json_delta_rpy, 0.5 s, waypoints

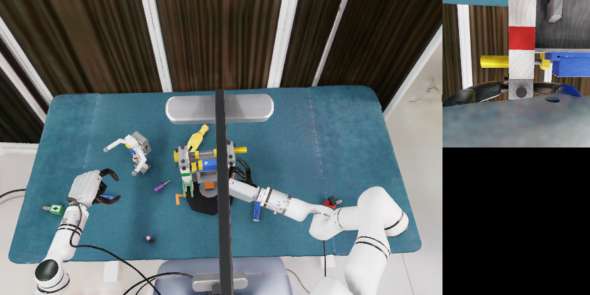R 455 -58 268, 97 8 -25, -8 100 -1, 37, tips -10 96 123, -26 125 149, -24 69 86, -40 74 74, -55 78 62. L 392 289 257, 25 -60 -76, 97 11 23, 43, tips -12 90 127, 3 128 151, 10 72 83, 28 75 80, 45 79 71. Camera -43 0 1238, 49 -2 -87, -6 -100 -1

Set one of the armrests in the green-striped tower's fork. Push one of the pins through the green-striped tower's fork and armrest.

{"right": {"position": {"x": -21.1, "y": -1.2, "z": 4.8}, "rotation": {"roll": -0.2, "pitch": 0.0, "yaw": 0.3}, "grip": 0.59, "thumb": {"thumb_x": -2.0, "thumb_y": -6.3, "thumb_z": 7.3}, "index": {"index_x": 0.2, "index_y": 9.2, "index_z": 1.0}}, "left": {"position": {"x": 24.8, "y": 31.6, "z": -24.1}, "rotation": {"roll": 1.0, "pitch": 10.6, "yaw": 3.8}, "thumb": {"thumb_x": 0.0, "thumb_y": 0.2, "thumb_z": -0.3}, "index": {"index_x": 0.0, "index_y": -0.5, "index_z": -0.1}}}
